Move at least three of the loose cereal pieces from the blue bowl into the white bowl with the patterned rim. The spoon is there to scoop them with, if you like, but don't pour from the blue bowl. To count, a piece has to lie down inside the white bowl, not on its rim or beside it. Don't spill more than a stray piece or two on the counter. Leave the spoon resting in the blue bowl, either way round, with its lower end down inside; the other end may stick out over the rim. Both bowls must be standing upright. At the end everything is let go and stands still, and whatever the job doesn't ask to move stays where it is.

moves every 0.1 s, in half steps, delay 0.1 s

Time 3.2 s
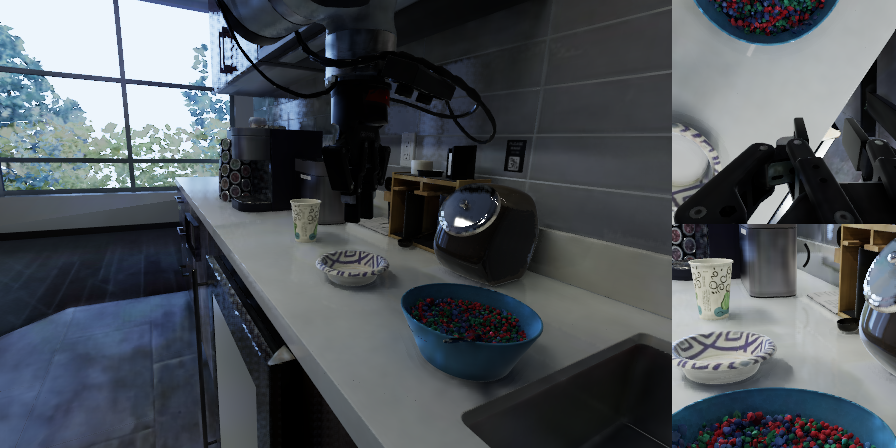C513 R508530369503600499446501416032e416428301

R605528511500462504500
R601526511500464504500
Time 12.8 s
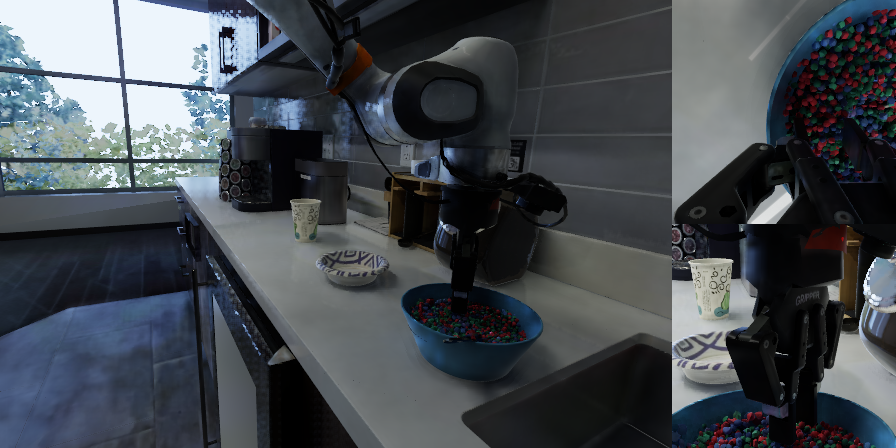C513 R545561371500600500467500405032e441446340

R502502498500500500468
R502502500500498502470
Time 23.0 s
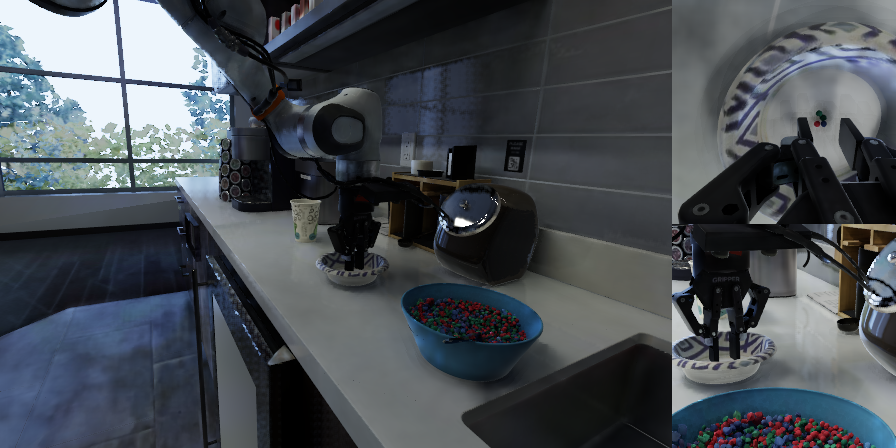C513 R510568428500600499427499432027e429452357

R494502498
R496502498
R496502498
R496502496
R496502496
R496476496
R496452496
R496406496
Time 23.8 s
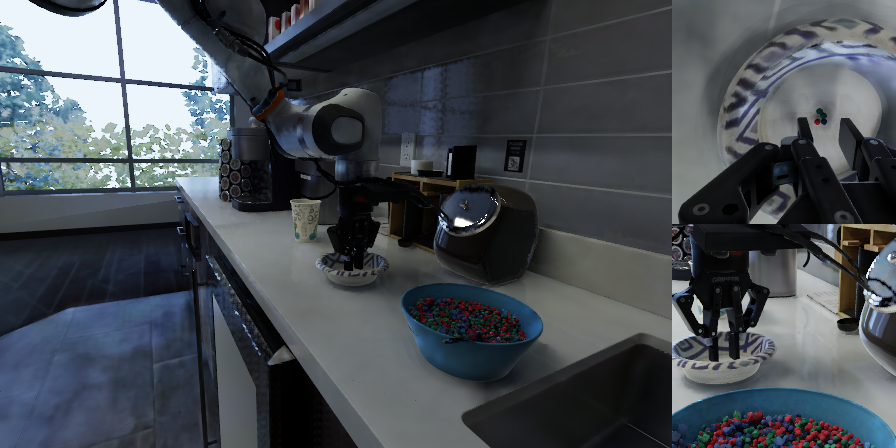C513 R510568428500600499427500431027e429451357

R496366494
R493354486
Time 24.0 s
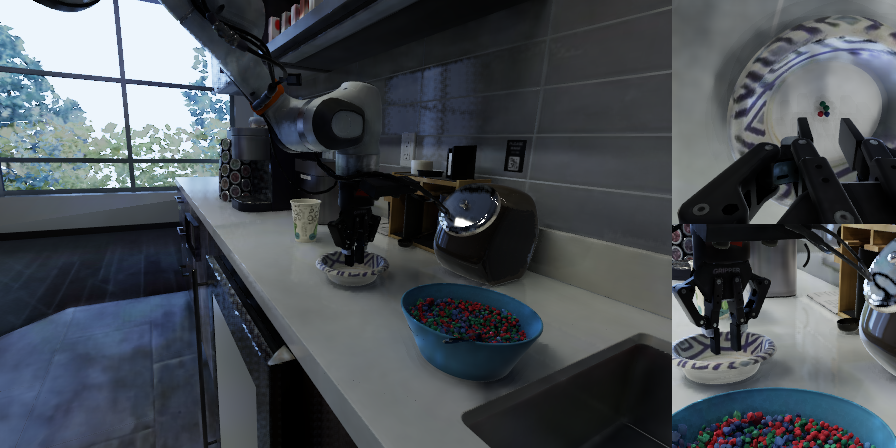C513 R510562430500600501428501431027e428449355

R493358482
R491392478
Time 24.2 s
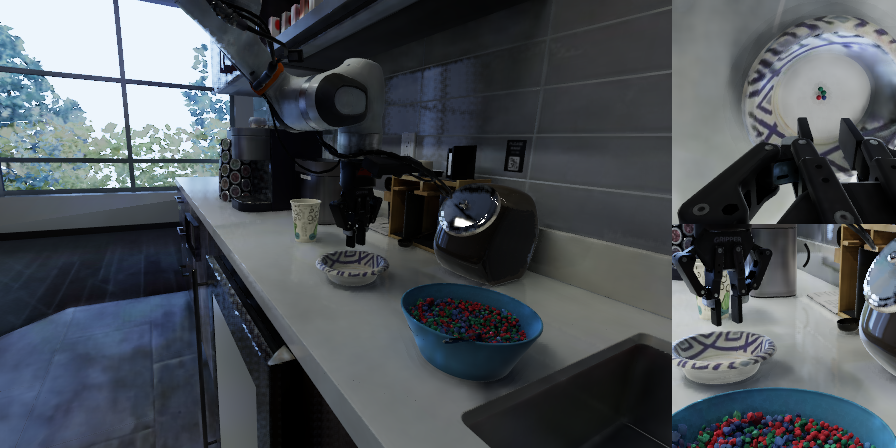C513 R510553430500600502428502430027e428447352

R491426478494502500500
R491462480492502500500
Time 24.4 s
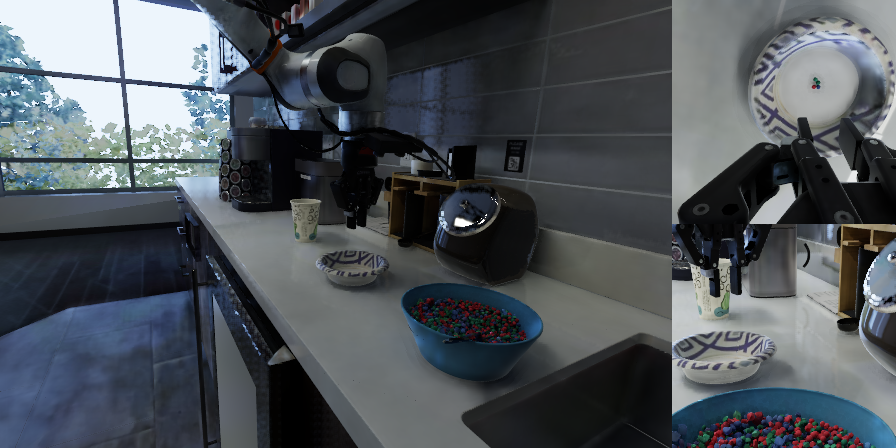C513 R510543430499600504428502430027e427444349

R493484480492502498500
R495492482490502498500
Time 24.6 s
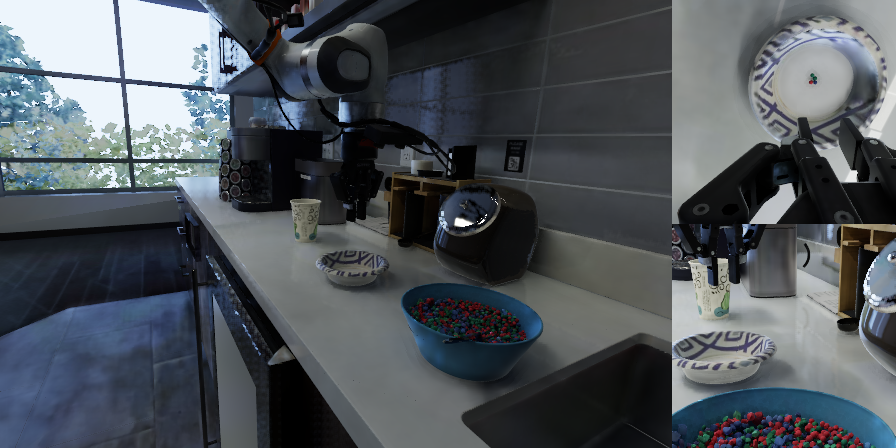C513 R510542430499600504428502430027e427444348

R495494482490502498500
R495494482492500498500
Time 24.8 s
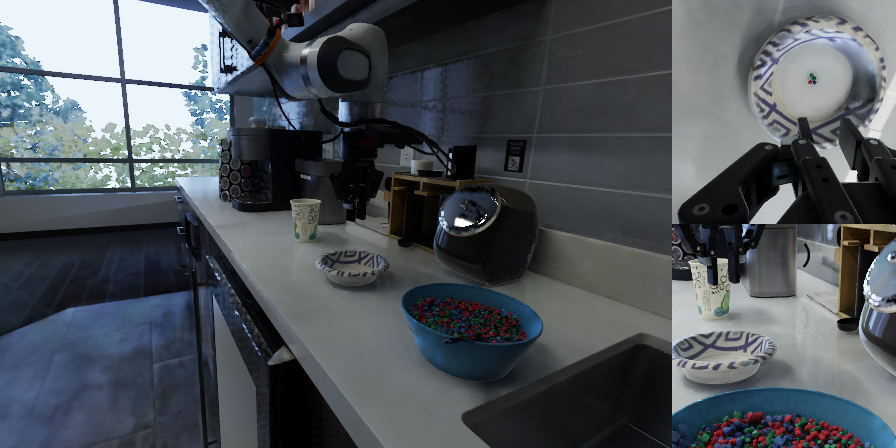C513 R510542429499600503428501430027e427444348

R497492484492500498500
R497492484492500498500
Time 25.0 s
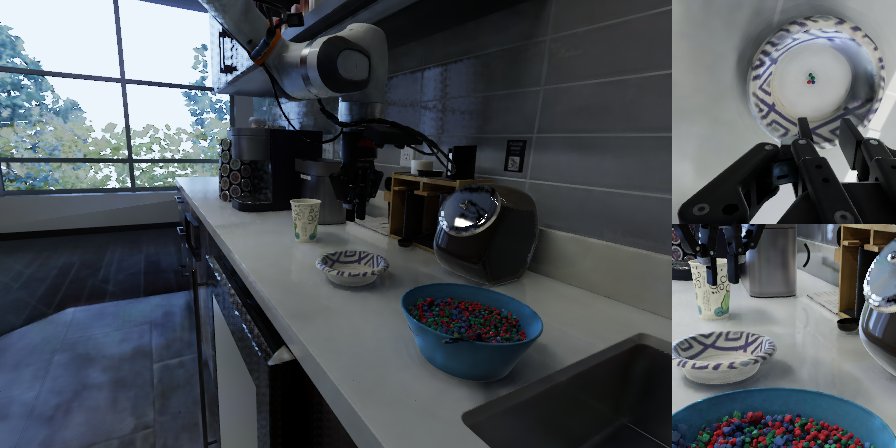C513 R509542429499600503428501430027e427444348

R497492484492500498500
R497492484492500498500
R497492484492500498500
R497492486494502498500
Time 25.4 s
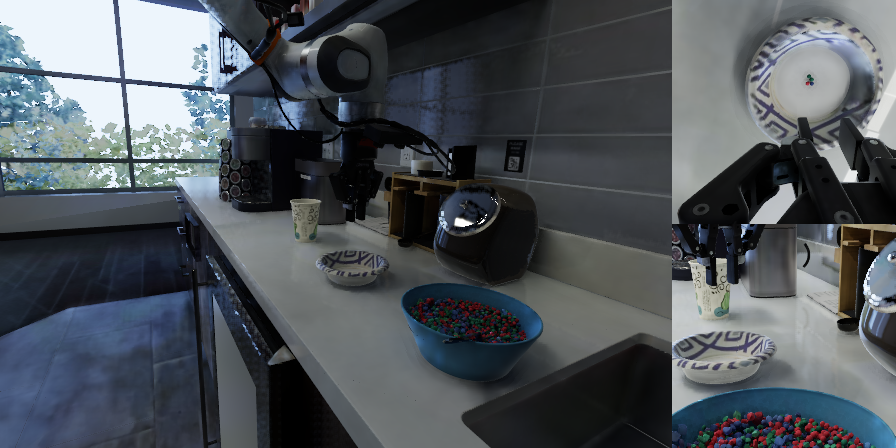C513 R509542428499600502428500430027e426444348

R498492492
R498494496
